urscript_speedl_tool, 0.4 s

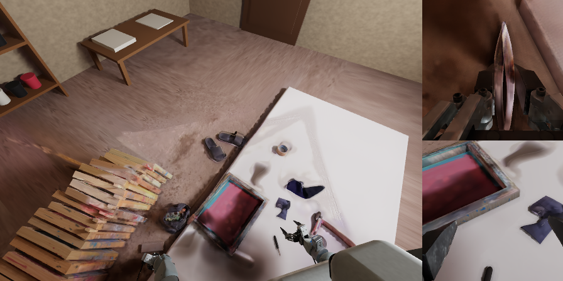R 444 1222 301, -33 60 73, 91 1 41, 93. L -401 1501 151, -49 86 17, 33 0 94, 20. Camera 1444, 0 80 60, 100 0 0

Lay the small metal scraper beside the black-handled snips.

speedl(in_tool([-0.004, -0.011, 0.064, -0.02, -0.52, 0.26]), a=5) # right
rq_move(116) # right
speedl(in_tool([0.014, 0.020, -0.120, -0.04, -0.01, 0.07]), a=5) # left
rq_move(166) # left
